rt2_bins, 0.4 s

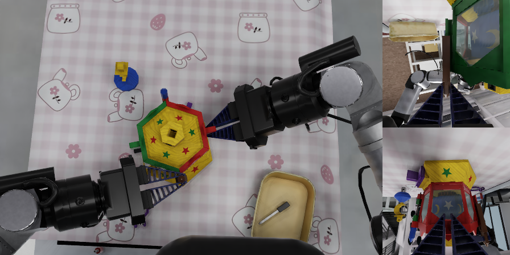R 340 -17 113, -17 75 -64, -97 -22 0, 11. L 239 37 161, 26 -93 -26, 97 24 10, 12. Camera 162 15 968, 21 1 -98, 3 -100 0

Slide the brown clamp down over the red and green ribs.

0 128 128 128 128 128 128 255 128 128 124 128 128 128 255
